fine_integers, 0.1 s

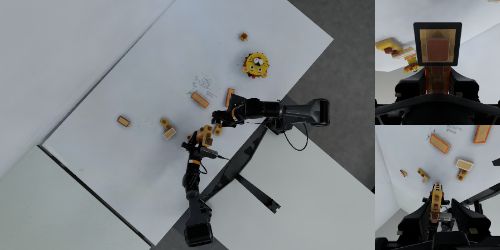R 225 -76 226, 20 47 -86, -80 -43 -42, 47. L 250 17 106, 48 -79 -39, 87 35 36, 31. Camera 284 52 1340, 3 -3 -100, -75 -66 0
22478,-7632,22604,-22824,12502,745,4712,24977,1719,10587,13069,15075,-4016,3140

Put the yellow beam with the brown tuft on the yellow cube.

21241,-10828,21530,-24357,10508,57,4860,24840,1595,10586,13165,14930,-4071,0
